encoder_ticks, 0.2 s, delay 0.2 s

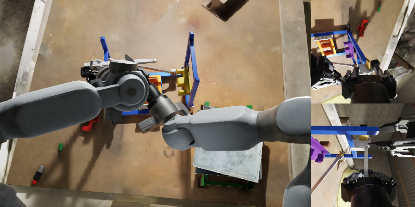R joints -148 -85 77 99 40 -36 52, 587 185 304, 79 61 -3, 1 4 100, 12. L joints -55 -45 90 -113 16 -18 87, 512 256 324, 43 37 -82, -15 93 34, 48. Camera 156 56 1149, 32 3 -95, 8 -100 0
363,1086,2928,3169,2508,1635,2635,12,1423,1534,3067,758,2230,1842,3043,48

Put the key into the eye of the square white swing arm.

363,1086,2928,3169,2508,1635,2635,0,1336,1497,3099,743,2154,1854,3044,49
